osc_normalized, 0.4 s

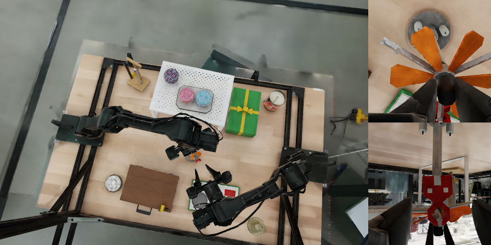R -97 -60 128, 76 49 -43, -54 84 1, 41. L -25 -10 158, -2 -14 -99, 58 -81 11, 11. Camera -198 -5 1147, 27 4 -96, 16 -99 0

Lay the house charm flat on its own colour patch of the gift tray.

[0.076, 0.044, -0.035, -0.117, 0.048, 0.003, -0.05, 0.000, 0.000, 0.000, 0.000, 0.000, 0.000, 1.00]
